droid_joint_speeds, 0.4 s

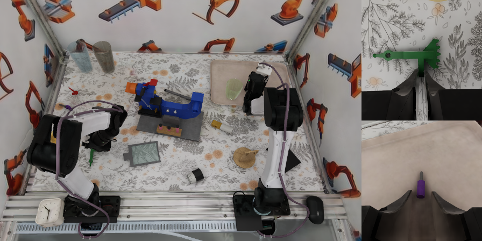R joints -1 131 65 49 23 7, 557 -374 25, 87 -40 -28, -42 -91 0, 28. L joints -17 95 46 -54 -38 -112, 224 317 18, -1 62 -78, 100 3 1, 7. Camera -172 7 954, 49 -2 -87, -1 -100 2

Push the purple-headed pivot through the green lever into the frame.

[0.00, 0.06, 0.03, -0.02, 0.00, 0.00, 0.70, 0.00, 0.00, 0.00, 0.00, 0.00, 0.00, 1.00]
